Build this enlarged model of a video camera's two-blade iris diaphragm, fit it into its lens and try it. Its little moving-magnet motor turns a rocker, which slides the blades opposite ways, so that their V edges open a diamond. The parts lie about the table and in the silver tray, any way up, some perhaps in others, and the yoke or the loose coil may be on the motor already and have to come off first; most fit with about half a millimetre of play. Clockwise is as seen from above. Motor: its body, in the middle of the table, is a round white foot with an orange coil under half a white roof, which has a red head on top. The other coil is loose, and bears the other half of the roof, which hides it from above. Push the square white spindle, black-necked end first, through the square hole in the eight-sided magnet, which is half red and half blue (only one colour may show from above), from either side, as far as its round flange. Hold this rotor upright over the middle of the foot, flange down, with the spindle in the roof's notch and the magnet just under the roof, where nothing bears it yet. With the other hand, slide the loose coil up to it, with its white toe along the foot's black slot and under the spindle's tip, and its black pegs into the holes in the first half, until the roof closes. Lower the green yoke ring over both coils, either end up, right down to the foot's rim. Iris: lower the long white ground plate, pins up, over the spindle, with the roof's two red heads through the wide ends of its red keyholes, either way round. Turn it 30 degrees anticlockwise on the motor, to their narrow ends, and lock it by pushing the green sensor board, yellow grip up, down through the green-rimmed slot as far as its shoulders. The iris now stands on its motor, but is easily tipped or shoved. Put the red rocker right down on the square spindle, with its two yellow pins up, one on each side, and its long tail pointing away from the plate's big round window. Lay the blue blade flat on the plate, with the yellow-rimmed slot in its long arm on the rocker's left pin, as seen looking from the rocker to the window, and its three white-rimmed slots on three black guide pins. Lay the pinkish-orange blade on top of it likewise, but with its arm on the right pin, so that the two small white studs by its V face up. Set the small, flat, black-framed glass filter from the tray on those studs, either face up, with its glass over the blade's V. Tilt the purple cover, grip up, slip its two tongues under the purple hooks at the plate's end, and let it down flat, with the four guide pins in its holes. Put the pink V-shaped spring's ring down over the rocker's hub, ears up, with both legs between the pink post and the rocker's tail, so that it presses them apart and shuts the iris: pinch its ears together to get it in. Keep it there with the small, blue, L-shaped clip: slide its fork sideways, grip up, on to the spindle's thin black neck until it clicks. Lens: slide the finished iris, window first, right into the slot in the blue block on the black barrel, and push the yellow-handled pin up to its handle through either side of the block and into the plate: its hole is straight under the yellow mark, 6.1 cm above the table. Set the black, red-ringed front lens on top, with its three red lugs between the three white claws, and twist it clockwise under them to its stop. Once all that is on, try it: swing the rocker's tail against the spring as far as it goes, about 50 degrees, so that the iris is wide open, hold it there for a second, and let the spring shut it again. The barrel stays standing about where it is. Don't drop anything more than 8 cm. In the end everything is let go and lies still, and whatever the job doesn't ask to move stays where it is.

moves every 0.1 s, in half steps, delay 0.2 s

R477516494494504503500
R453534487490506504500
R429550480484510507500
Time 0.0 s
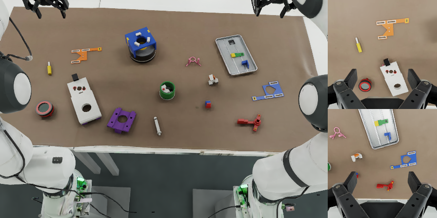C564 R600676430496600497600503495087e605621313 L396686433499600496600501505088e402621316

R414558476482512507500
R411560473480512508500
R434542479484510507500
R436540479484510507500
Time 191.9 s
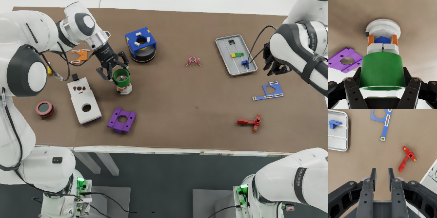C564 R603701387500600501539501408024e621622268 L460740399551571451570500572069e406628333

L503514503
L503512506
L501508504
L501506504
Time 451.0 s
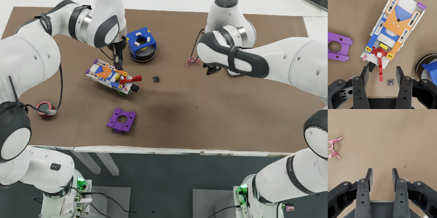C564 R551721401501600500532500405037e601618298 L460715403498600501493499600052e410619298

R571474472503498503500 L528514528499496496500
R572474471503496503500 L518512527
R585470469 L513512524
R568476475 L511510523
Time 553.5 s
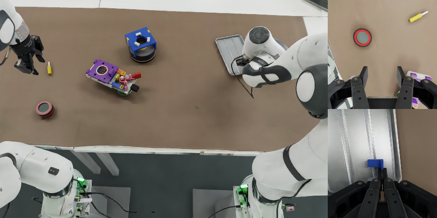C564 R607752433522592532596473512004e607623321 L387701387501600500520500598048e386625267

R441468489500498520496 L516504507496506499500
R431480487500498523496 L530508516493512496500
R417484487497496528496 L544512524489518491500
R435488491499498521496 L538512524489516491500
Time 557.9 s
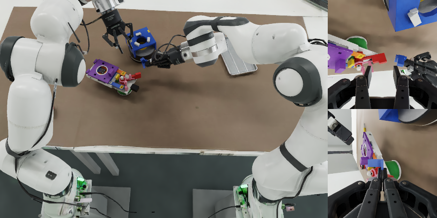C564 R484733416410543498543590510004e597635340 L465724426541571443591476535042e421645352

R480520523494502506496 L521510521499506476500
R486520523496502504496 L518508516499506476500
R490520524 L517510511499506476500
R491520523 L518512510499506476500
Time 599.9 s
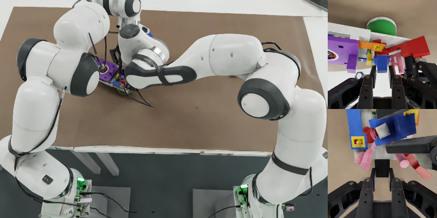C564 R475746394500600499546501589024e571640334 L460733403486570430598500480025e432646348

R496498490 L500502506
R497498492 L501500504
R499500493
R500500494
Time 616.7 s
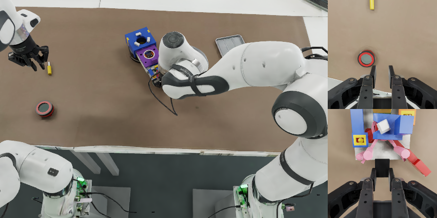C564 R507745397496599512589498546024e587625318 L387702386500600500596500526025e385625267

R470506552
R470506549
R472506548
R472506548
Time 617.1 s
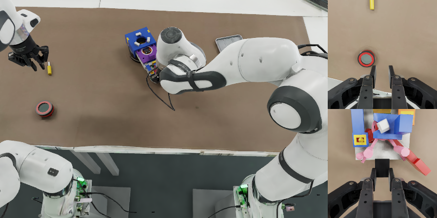C564 R505745402495599513589498546024e586626322 L387702386500600500596500526025e385625267

R470504549
R473502544
R474502542
R476500541
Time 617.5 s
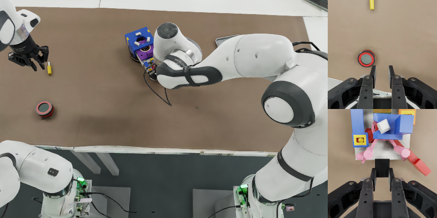C564 R502745407496599512589498546024e584629326 L387702386500600500596500526025e385625267

R479500538
R479500535
R480500534
R482498532
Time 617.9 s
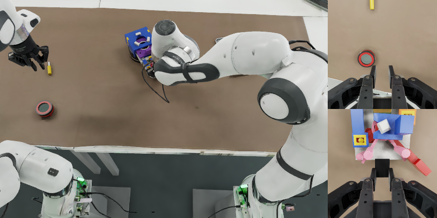C564 R501745410496599512589498546024e583631328 L387702386500600500596500526025e385625267

R482498532
R483498531
R482498532
R483498531
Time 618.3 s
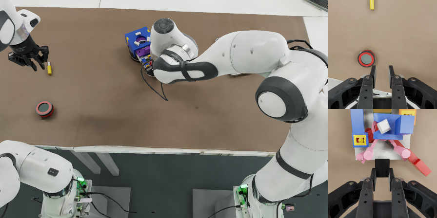C564 R500745411496599512589498546024e582632330 L387702386500600500596500526025e385625267

R484498530
R486498525
R487498524
R489498520
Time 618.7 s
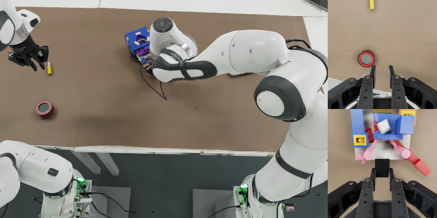C564 R499745412496599512589498546024e582632331 L387702386500600500596500526025e385625267

R491498514
R494498508
R499498501
hold
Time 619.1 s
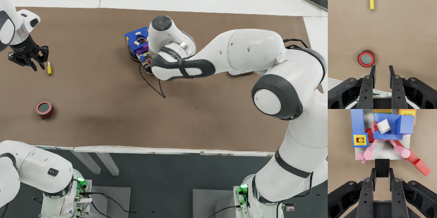C564 R498746415496599512589498546024e581634332 L387702386500600500596500526025e385625267

R501498496
R501498496
R501498496
R501498496
R501498496
R501498496
R501498496
R503498497
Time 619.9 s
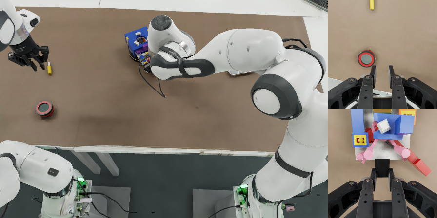C564 R497746416496599513589498545024e580634332 L387701386500600500596500526025e385625266

R503498497
R503498497
R503496497
R501494499
R501494499
R501494499
R501494499
R501494499
R501494499
R501494499
R501494499
R501494499
R501494499
R501494499
R501496499
R501496499
hold
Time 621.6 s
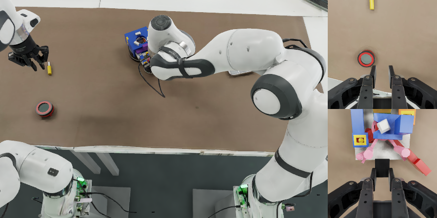C564 R497745416495599513589498545024e580634332 L387701386500600500596500526025e385625266

hold
hold
hold
R501502496499498499514
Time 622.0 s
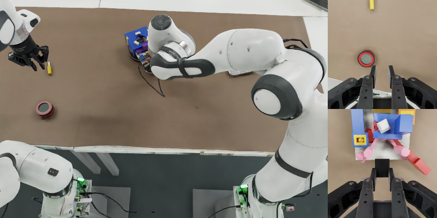C564 R497745416495599513589498545024e581634332 L387701386500600500596500526025e385625266

R501502496499498499514
R501502496499498499514
R501506496499498499507
R504522490
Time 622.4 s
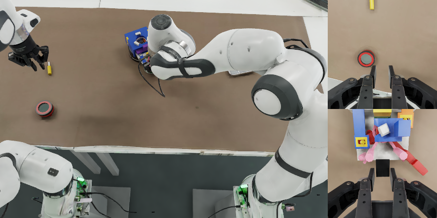C564 R497743416495599514589498545034e581633332 L387701386500600500596500526025e385625266

R504536487493498499500
R501538490493498499500
R499530496
R494520503
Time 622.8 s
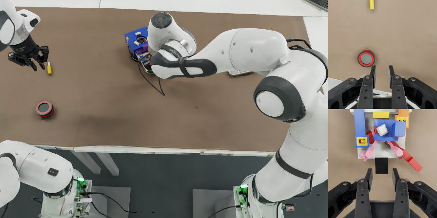C564 R498742415496599515589497545038e581632330 L387701386500600500596500526025e385625266

R491510506
R491500508
R490494510
R491492508
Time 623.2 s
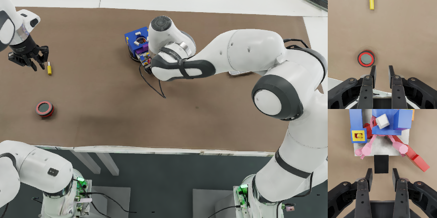C564 R498746414497599512589497545038e581633332 L387701386500600500596500526025e385625266

R493496504
R496500501
hold
hold
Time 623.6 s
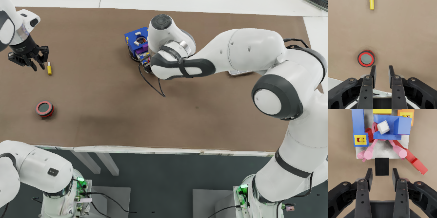C564 R497744415496599513589498545038e581633332 L387701386500600500596500526025e385625266

hold
hold
hold
hold
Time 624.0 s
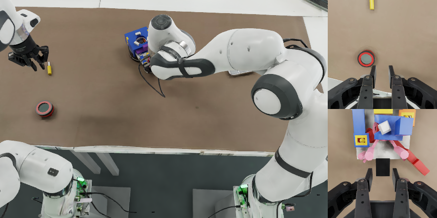C564 R497745415495599512589499545038e581634332 L387701386500600500596500526025e385625267

R501492499 L490520516499500501514
R501484499 L480540534499500501514
R501472496 L470562552499500501513
R504462493 L462578569
R510454490 L456586578
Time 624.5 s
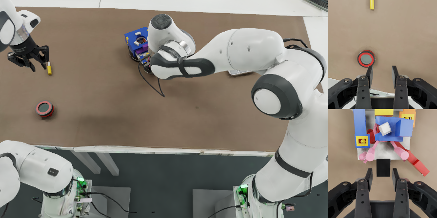C564 R496744416495599512589499546038e581634332 L387703387501600500596499527038e385625268

R523448483500504497500 L455586582
R534442480499508496500 L455582582
R542442475499510496500 L455578585500502503500
R541454476499508496500 L462556569
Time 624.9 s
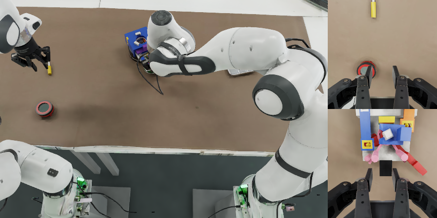C564 R495740416493599513589501545038e581633331 L382714395501600500596499528039e386622277

R558458470497512494500 L459556569
R576462463497514494500 L457558571
R593458458497518494500 L453566578
R582464461499516496500 L457556565
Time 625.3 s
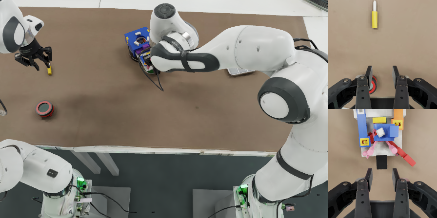C564 R498733416493599512591502541038e584630328 L379723403502600500596498529039e389620289

R592464456497516494500 L456564566500504506500
R599464452497518494500 L456568569500504506500
R610464449497522494500 L452576573500504506500
R619462449497522494500 L452580568500504506500
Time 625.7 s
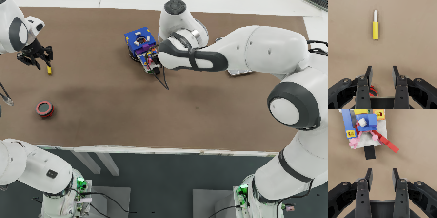C564 R507729414493599510594503534038e587626322 L375731410502600501596497529039e392619300

R625462449497524494500 L452578562499504507500
R625462449499524496500 L456576555500506508500
R623464448499524496500 L460566545500506508500
R622466447497522497500 L465558535500504508500
